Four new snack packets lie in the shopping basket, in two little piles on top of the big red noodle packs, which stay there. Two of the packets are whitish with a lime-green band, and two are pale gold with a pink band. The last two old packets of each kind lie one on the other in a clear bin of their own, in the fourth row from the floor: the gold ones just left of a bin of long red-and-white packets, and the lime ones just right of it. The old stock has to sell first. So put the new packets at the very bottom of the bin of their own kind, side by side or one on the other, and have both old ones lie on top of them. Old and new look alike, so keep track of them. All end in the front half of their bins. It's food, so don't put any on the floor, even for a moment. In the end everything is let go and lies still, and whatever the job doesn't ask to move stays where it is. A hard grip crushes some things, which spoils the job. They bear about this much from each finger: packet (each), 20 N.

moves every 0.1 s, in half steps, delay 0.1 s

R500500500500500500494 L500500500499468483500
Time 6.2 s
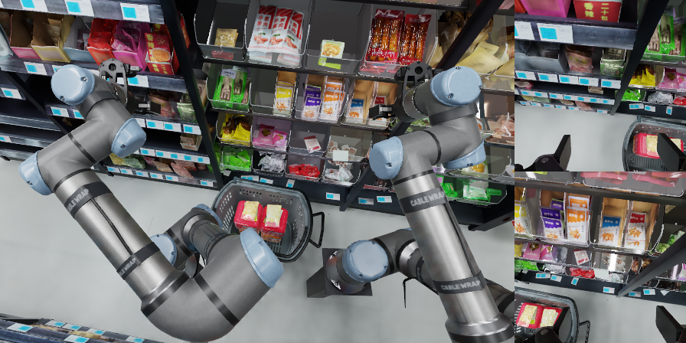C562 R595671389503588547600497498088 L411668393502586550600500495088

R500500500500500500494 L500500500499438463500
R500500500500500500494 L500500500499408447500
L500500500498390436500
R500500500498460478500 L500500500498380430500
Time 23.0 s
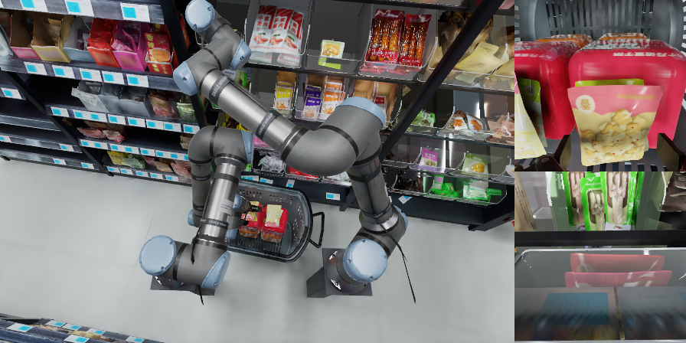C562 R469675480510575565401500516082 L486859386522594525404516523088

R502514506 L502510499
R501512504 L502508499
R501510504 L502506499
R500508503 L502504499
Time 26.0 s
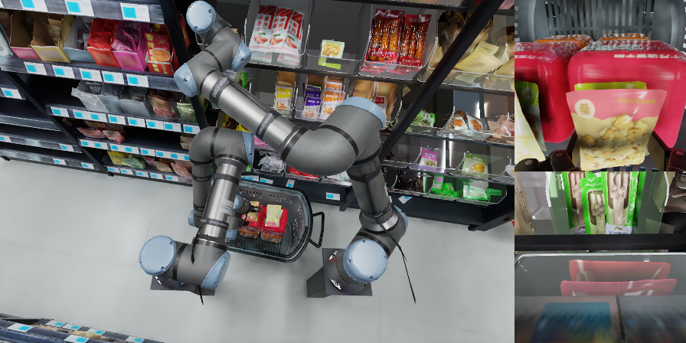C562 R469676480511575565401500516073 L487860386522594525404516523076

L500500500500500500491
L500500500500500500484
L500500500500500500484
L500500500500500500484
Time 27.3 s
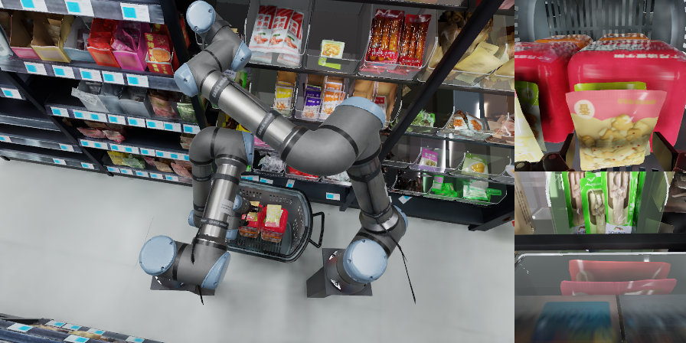C562 R469676481511575565401500516073 L487860386522594525404516523080

L500500500500500500484
L500500500500500500484
L500500500500500500484
L500500500500500500492
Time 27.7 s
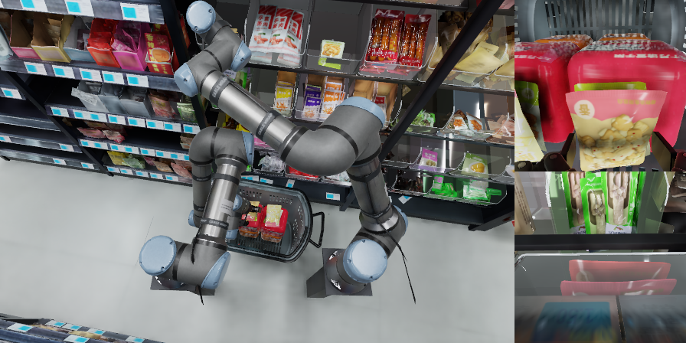C562 R469676481511575565401500516073 L487860386522594525404516523075

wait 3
R500478500497500500500 L500478500
R500456500 L500456500
R500434500493500501500 L500420500
R503420500491502502500 L500392500
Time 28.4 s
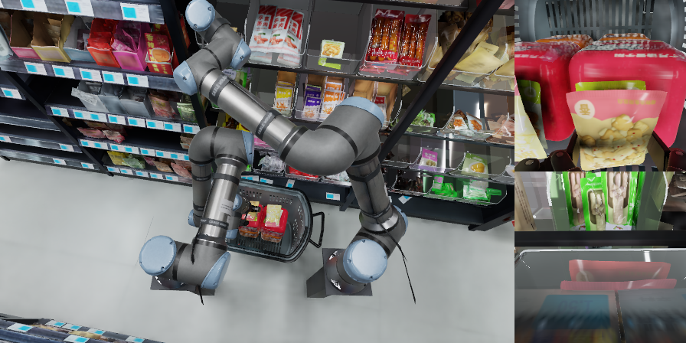C562 R469674480511576564401500516073 L487858386522594525404516523072

R503412495491502502500 L500364500
R501408489491502502500 L500344500
R498410468491502502500 L498338501
R493414449488500501500 L497338502
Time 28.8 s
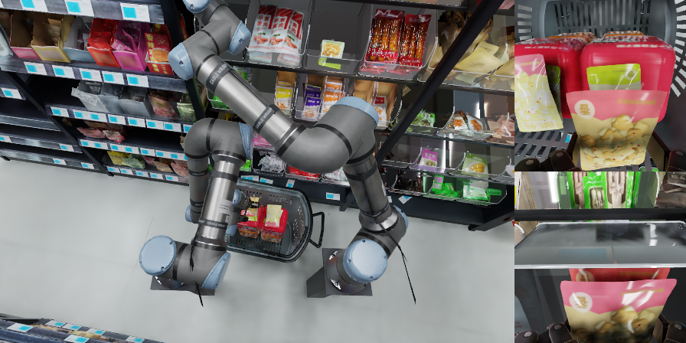C562 R469664480511578562401500517073 L487843387522594525404516523072

R490418426484500502500 L495342507503498500500
R484420408480500503500 L490348510
R482416390481500505500 L485342520507498502500
R479412374484500502500 L480336526508496504500
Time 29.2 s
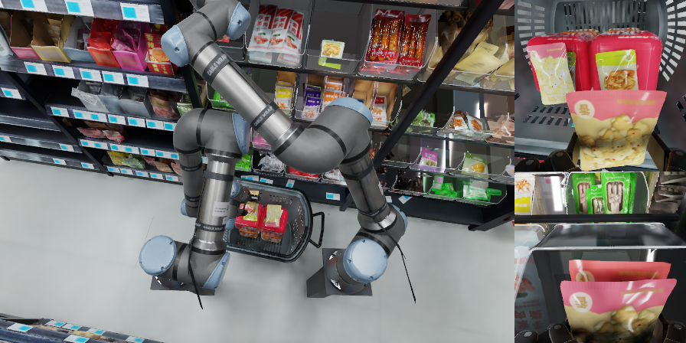C562 R468654473510582557401500517073 L486824388522594525404516523072

R488406359488500501500 L473326534511496507500
R493426388493500501500 L478364527509496505500
R502416384 L475358533509496505500
R532412386 L471354538509496505500
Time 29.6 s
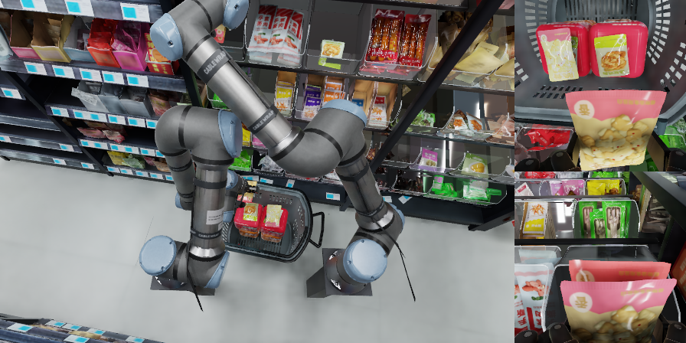C562 R466645458510585552401501517073 L484805391519594529403513522072

R558404383 L468338543512496506500
R584398380 L464326549512496506500
R573422409 L472364535509496505500
R583420409 L470362536509496505500
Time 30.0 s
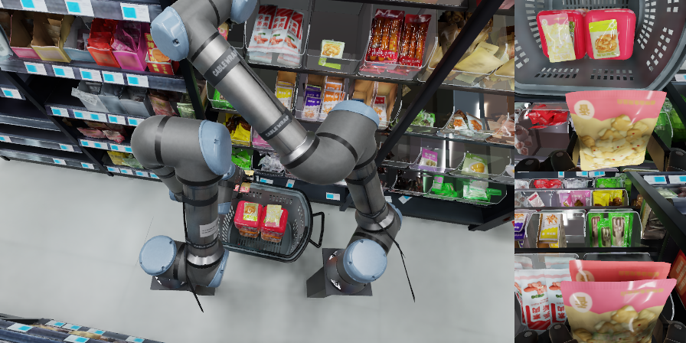C562 R470635446509585552401501517073 L481790396517593533403510521072

R591418408 L470356539512496506500
R601410399 L469342545512496506500
R611404392 L467328549512496506500
R588424415 L474364538509496505500
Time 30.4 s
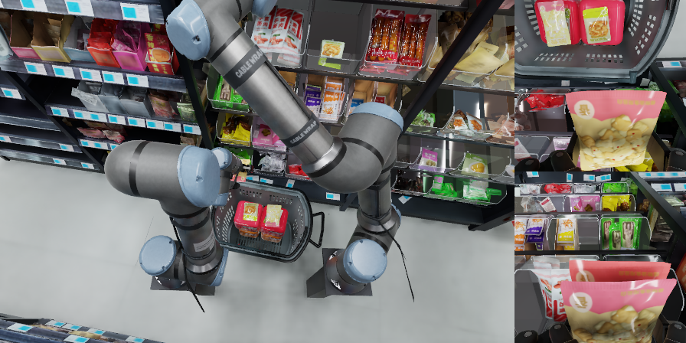C562 R481624433509585552401501517073 L477770401514592538402507520072

R590422414 L473360540509496505500
R593420411 L471356541511496504500
R603412401 L469342545512496506500
R600414403 L470346546512496506500
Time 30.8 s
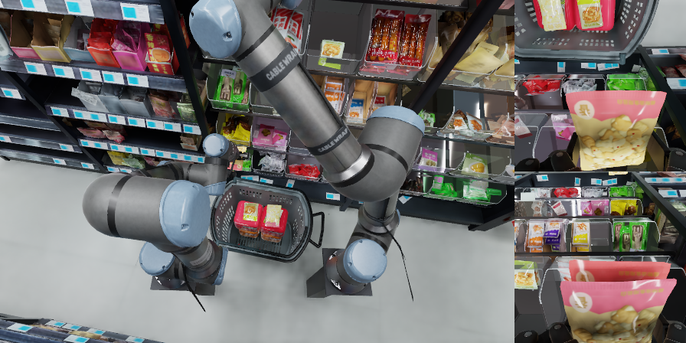C562 R492615423509585552401501517073 L474753406512590542402504519072

R595418410 L472354542512496506500
R570440434 L481392530508496504500
R548460457 L486428518505498503500
R529476475 L491460512
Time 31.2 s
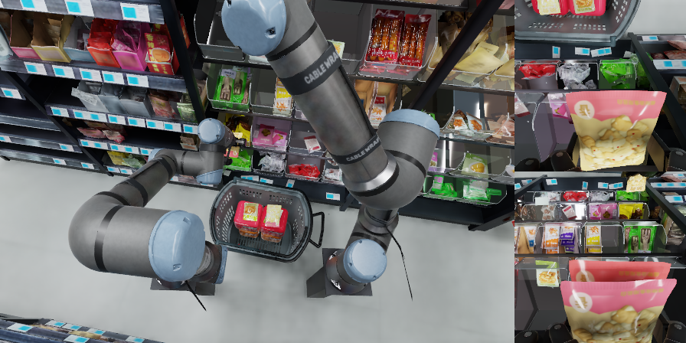C562 R502606413509585552401501517073 L471737411509589546402501518072

R516486488 L495480507
R509490493 L497490502
R505494496 L497494502
R502496499 L498496501
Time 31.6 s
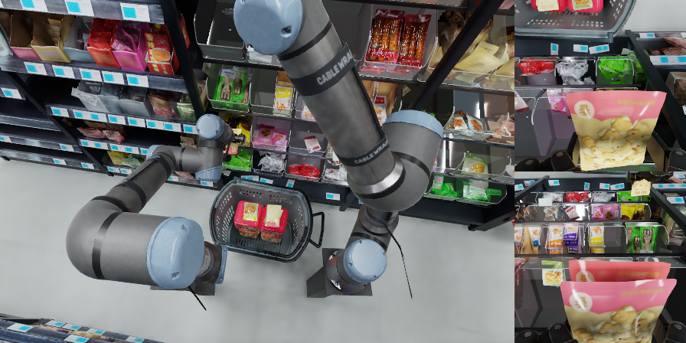C562 R505603410509585552401501517073 L471733412508588546401500517072

hold
hold
hold
R497504502
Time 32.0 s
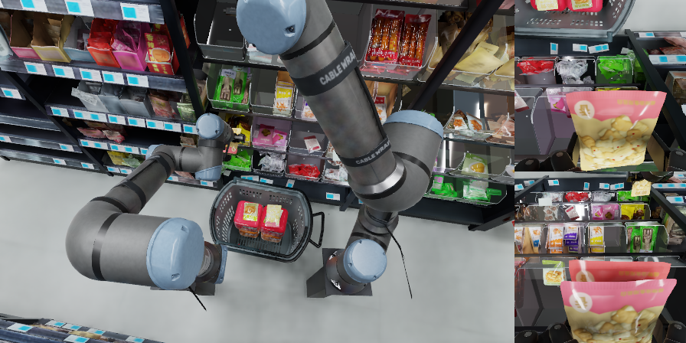C562 R506603410509585552401500517073 L470732412508588547401500517072

R497504502
R498504501
R498504501
hold
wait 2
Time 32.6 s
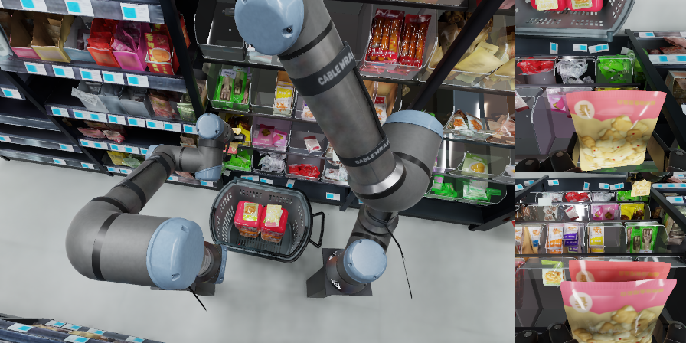C562 R505603410509585552401500517073 L470732412508588547401500517072

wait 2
L496474508
L492446516
L486400531502500499500
L481364543
L477338551
L475322555504500499500
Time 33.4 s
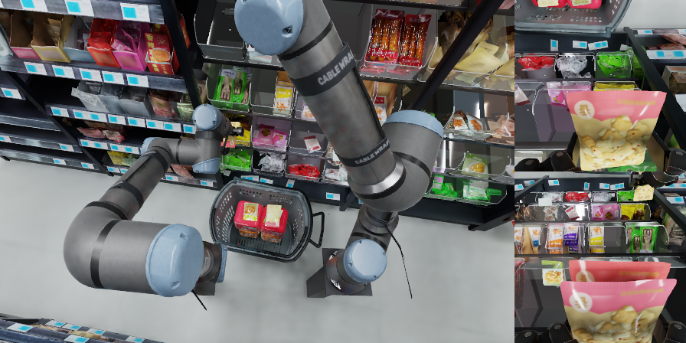C562 R505603410509585552401501517073 L469723415508588547401500517072

L481360543
L481356543
L479352545
L476336550
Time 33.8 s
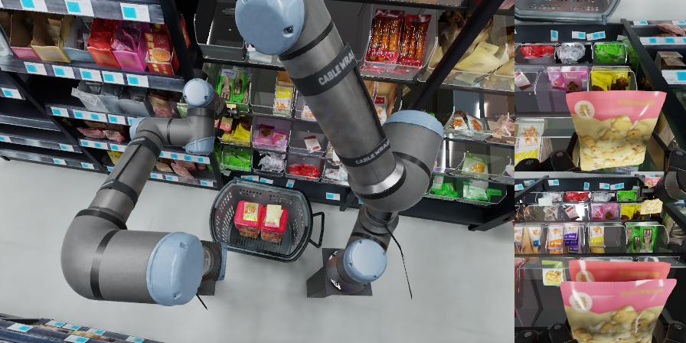C562 R506603410509585552401500517073 L467705421509587548401500517072

L474322554503500500500
L479360542
L482360548
L485358555503500500500
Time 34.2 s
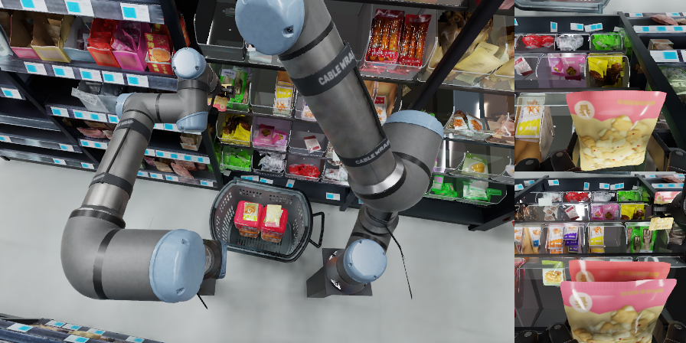C562 R506603410509585552401500517073 L464686427509587549401500517072

L491354579507500499500
L498350598510500500500
L500384581509500498500
L507392596512500499500
